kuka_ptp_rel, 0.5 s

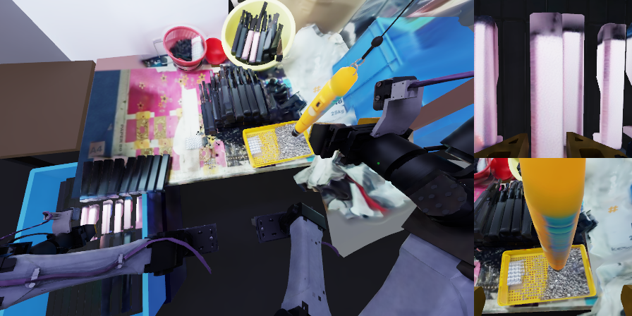R joints -41 39 65 -66 -32 -25, 188 -217 303, 84 -2 -54, -2 -100 1, 93. L joints 85 140 77 -29 21 80, 93 543 -134, 36 -6 -93, 7 -99 9, 22. Camera 51 36 565, 34 -12 -93, -16 -98 8

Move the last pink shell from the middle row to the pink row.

L: PTP_REL {A1 -1.38, A2 0.10, A3 0.14, A4 0.29, A5 -0.12, A6 -0.03}
L: GRIP(11.0)
